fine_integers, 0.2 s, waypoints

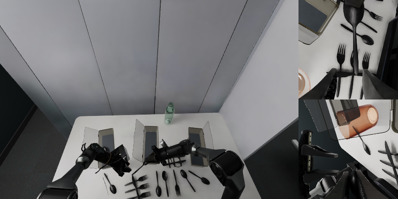R 244 23 158, -10 90 -43, -25 -44 -86, 6. L 210 134 159, -8 -65 -75, -82 -39 43, 29. Camera -62 36 976, 68 -4 -73, -5 -100 1
24359,2285,15768,-20112,1879,2633,618,20955,13355,15883,21570,-11681,3299,2909

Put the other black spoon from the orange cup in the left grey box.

24345,2279,15776,-20114,1869,2653,0,20475,12285,15764,21003,-12032,3931,3000
